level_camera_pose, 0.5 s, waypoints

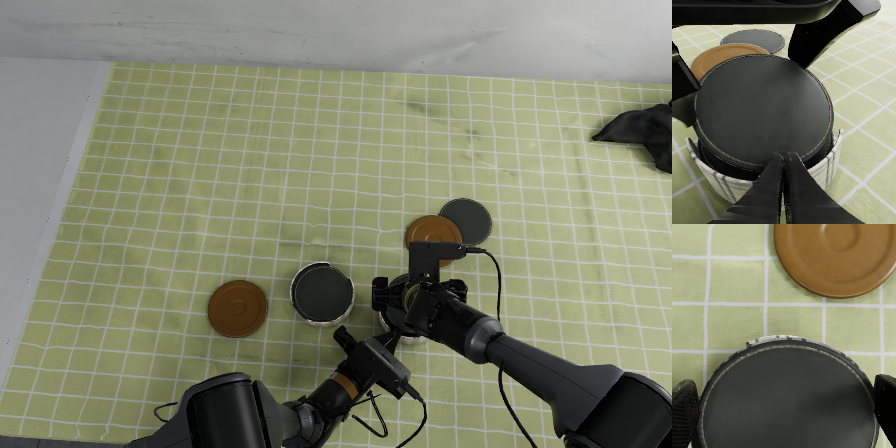R 143 870 285, 5 91 42, 100 -3 -4, 96. L 109 886 211, 65 34 68, 72 -1 -69, 0. Camera 931, 1 90 43, 100 -1 0
R536718321505591542600497496096 L527721303565534568572499431000

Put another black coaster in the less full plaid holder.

R535718319502590543600499497091 L525728301562543565572501431000
